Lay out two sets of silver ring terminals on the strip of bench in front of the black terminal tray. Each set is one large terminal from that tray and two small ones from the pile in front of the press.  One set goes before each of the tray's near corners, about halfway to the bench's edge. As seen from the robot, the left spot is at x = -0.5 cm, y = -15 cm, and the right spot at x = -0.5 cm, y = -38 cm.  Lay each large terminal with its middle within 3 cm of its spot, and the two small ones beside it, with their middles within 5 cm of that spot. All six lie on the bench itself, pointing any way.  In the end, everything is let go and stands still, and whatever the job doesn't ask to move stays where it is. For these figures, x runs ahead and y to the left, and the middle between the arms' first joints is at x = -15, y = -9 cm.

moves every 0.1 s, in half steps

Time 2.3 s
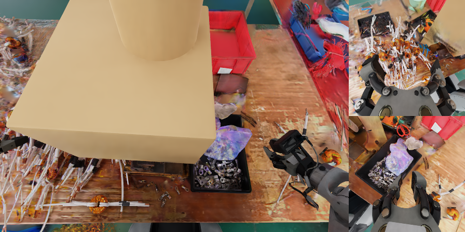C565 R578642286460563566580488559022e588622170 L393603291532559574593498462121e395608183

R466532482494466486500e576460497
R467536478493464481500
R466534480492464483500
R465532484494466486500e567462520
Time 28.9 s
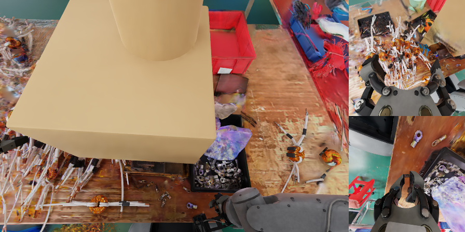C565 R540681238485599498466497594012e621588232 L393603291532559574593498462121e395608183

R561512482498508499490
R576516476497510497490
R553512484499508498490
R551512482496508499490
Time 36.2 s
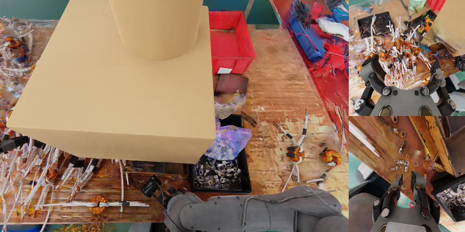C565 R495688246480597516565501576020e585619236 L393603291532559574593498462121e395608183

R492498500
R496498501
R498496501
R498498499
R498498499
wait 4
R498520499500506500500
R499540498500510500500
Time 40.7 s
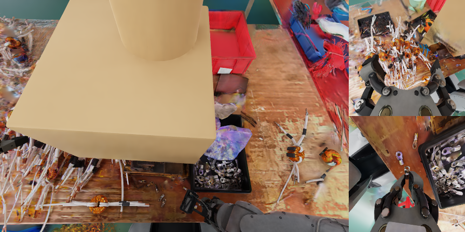C565 R530685238476596512547501588008e619602219 L393603291532559574593498462121e395608183

R553506488499492498493
R560506486500488500493
R578512483499488498493
R551508490501494498493
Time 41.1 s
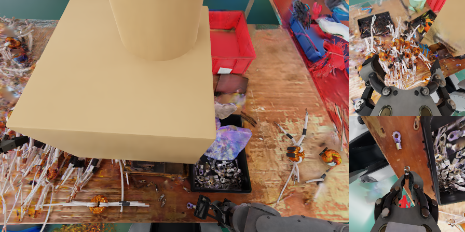C565 R541687235475596509539502592008e626593214 L393603291532559574593498462121e395608183

R553506490501492498493
R561506484500488500493
R580510482499488496493
R553508490499492496493
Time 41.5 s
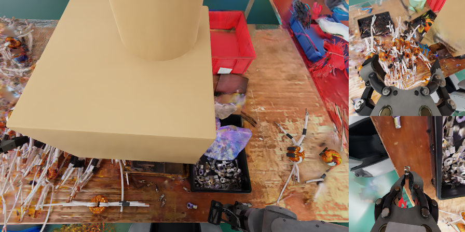C565 R552688232475597507532502595008e631584209 L393603291532559574593498462121e395608183

R553508490501492498493
R560508488502488501493
R569510485499490498493
R560514486499492498493
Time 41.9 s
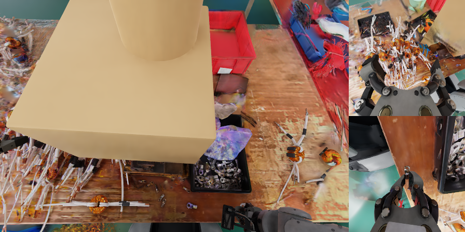C565 R562689230474596505524501597008e633577205 L393603291532559574593498462121e395608183

R551518490501492498493
R545518490499494498493
R528510491
R518514495501498498493
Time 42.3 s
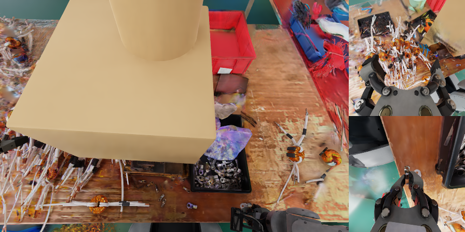C565 R569692229474597504520501598008e634574203 L393603291532559574593498462121e395608183

R512520495
R510520495
R505516497499498502493
R505512497
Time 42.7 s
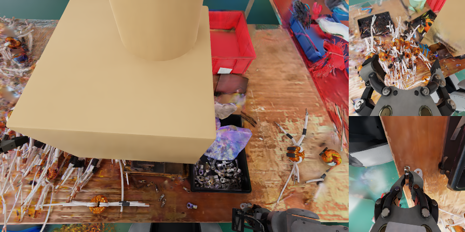C565 R571696228474597504519501598008e634575203 L393603291532559574593498462121e395608183

R503512497
R499514498
R496514499
R498512499
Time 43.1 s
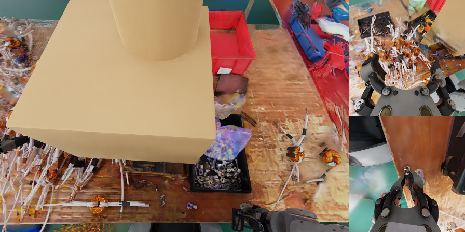C565 R572698228474597504519501598008e633576204 L393603291532559574593498462121e395608183

R498506499500500500514
R498502499500500500513
R498500499500500500510
hold
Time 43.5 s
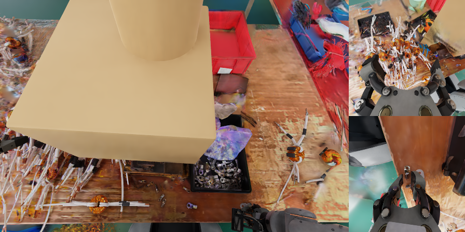C565 R572698228474597504519501598019e633577204 L393603291532559574593498462121e395608183

hold
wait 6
R494480500
R487458500
R463458506
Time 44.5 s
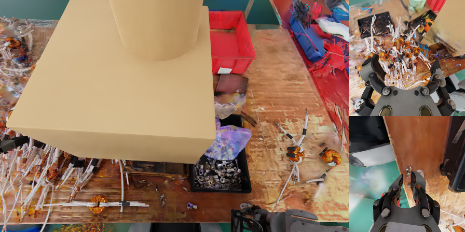C565 R569694227475597503519502598019e633576204 L393603291532559574593498462121e395608183

R443470510500502500500
R438480511
R434488512499502504500
R430494513
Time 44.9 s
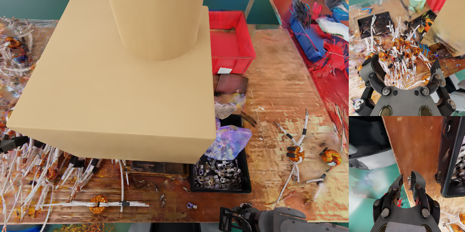C565 R558691229475597503521503598019e632581207 L393603291532559574593498462121e395608183

R419494514499502502500
R418494511
R418494511499502504500
R419494512e465564519
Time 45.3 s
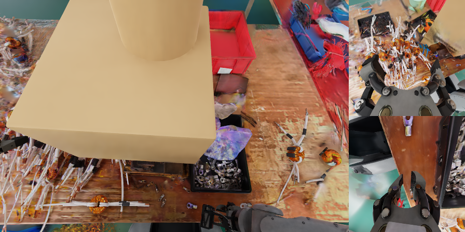C565 R543690231475597502523503597019e626593213 L393603291532559574593498462121e395608183

R421494513499502504507e460564517
R421496508499504504507
R421498508
R420496510499502502500
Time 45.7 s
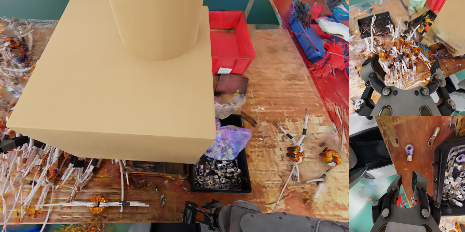C565 R529689232475597502525504597026e617605218 L393603291532559574593498462121e395608183

R420496510
R419496512497502503500
R419496512
R421494515499504502500e435546516
